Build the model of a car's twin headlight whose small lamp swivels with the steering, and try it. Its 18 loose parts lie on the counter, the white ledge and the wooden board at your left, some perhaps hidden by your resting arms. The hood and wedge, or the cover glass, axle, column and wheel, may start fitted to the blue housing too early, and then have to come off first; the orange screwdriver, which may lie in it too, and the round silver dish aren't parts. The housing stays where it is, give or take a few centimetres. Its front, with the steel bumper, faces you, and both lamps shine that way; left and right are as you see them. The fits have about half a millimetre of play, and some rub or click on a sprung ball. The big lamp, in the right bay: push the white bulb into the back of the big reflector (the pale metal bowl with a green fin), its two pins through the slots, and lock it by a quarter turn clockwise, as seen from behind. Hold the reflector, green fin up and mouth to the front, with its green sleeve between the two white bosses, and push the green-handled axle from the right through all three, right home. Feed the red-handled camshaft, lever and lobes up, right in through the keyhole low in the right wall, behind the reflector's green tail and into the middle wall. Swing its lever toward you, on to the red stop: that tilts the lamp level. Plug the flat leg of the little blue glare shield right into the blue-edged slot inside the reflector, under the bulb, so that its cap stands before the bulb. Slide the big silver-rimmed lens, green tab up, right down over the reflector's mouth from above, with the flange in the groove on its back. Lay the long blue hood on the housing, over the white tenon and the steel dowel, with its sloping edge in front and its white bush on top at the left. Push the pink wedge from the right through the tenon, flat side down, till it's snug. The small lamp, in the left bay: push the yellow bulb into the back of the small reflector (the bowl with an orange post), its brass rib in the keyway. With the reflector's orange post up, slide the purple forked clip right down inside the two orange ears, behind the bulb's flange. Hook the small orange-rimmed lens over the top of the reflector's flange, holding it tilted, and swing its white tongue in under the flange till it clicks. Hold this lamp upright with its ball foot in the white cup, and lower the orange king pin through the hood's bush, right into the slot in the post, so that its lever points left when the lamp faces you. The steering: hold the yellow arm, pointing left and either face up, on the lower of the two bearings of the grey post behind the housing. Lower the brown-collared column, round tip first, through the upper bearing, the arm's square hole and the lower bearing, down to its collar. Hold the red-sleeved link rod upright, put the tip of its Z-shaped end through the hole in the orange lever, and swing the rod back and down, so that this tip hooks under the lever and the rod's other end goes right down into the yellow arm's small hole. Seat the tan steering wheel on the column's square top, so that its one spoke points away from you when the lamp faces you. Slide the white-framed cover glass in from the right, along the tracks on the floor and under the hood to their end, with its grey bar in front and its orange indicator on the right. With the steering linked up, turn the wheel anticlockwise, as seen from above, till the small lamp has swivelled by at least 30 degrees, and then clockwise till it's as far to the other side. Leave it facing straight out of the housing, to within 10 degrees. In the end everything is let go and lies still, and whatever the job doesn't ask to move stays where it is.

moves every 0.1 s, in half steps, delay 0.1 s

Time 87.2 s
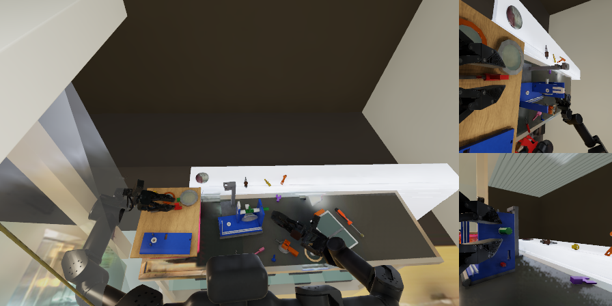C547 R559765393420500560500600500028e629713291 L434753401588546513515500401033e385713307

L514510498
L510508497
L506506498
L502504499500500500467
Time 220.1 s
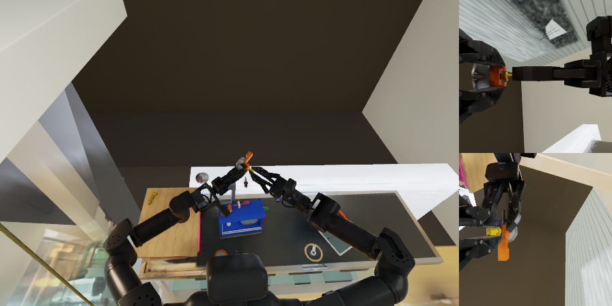C547 R527697412423497564561468572015e628687305 L521699417580470553517595527038e404716328

R495502504
R495502504
R495502504
R495502506
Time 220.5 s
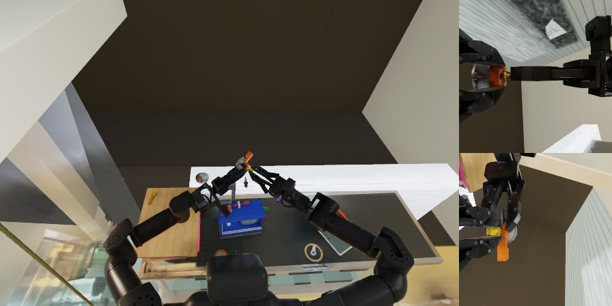C547 R526697413423497564562468572015e628687306 L521699417580470553517595527038e404716328

R493502506
R493502504
R495502504
R495502504
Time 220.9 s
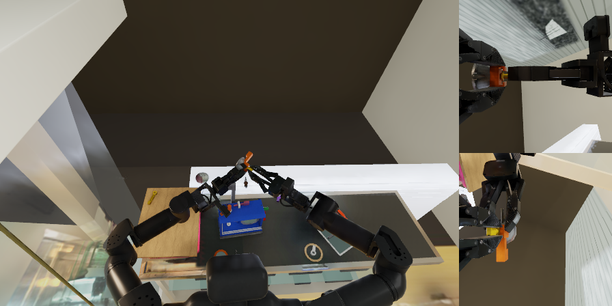C547 R525697414423497564562468572015e628687307 L521699417580470553517595527038e404716328

R495502504
R495502504
R495502504
R497502503
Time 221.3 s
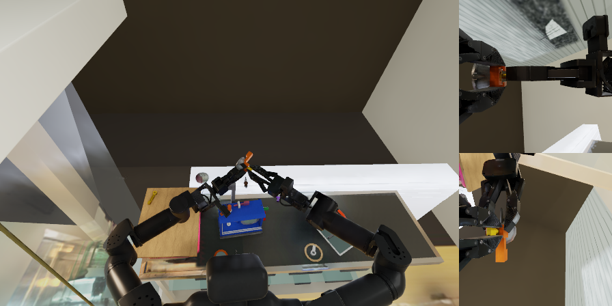C547 R525697414423497564562468572015e627687308 L521699417579470553517595527038e404716328

R497502503
R498502501
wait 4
R498502501500500500514
R498502501500498500514
R500502500500498500512
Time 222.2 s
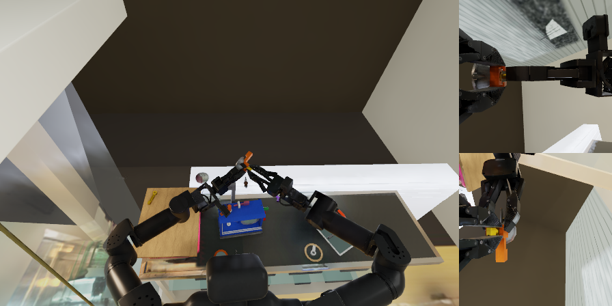C547 R524698414423497564561468572019e627687308 L521699417579470553517595527038e404716328

R503500503500500500505
hold
hold
hold
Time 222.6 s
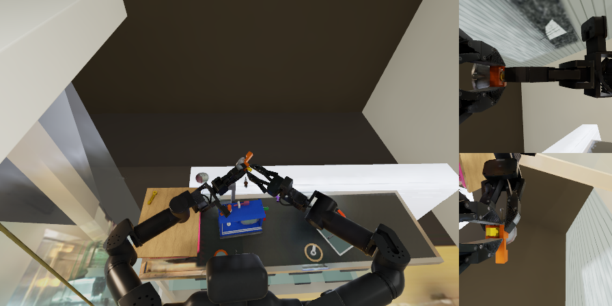C547 R524698414423497564561468572027e627687308 L521699417580470553517595527038e404716328

hold
R517498487
R532498474
R541498467
R538500466
R535524486490512501500
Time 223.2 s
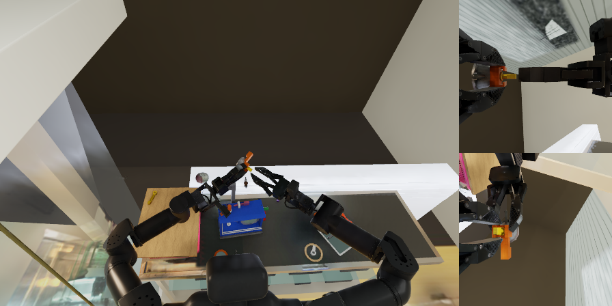C547 R530698410423497563561468573027e630688302 L521699417580470553517595527038e404716328

R533548505477522500500
R537574512466530497500
R547588518460536497500
R546594516458536498500
